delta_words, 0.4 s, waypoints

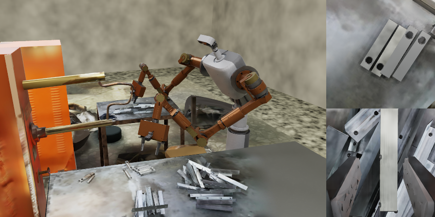R -240 741 2220, -35 94 -5, -49 -14 86, 26. L -72 726 1343, -20 91 -35, -87 0 50, 84. Camera 855, 0 34 94, 100 0 0

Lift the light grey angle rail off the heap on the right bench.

R right 1 down 25 away 4 tipnear 1 cw 1 close 1 L right 0
